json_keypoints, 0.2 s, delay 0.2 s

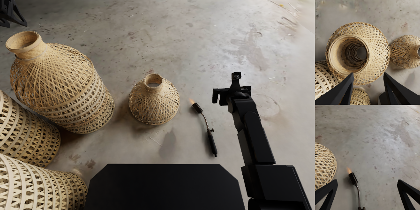R 600 -287 369, 83 -11 -54, -2 -99 17, 99. L 661 474 638, 42 5 -91, 12 -99 0, 50. Base. Camera 220 26 888, 50 0 -87, 0 -100 0
{"right": {"points": [499.9, -273.8, 433.7, 601.5, -228.3, 359.1, 598.8, -345.9, 379.0]}, "left": {"points": [611.0, 468.3, 747.1, 665.3, 439.6, 638.2, 656.8, 508.9, 638.1]}, "base": [0.0, 0.0, 0.000]}

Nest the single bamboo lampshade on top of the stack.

{"done": true}
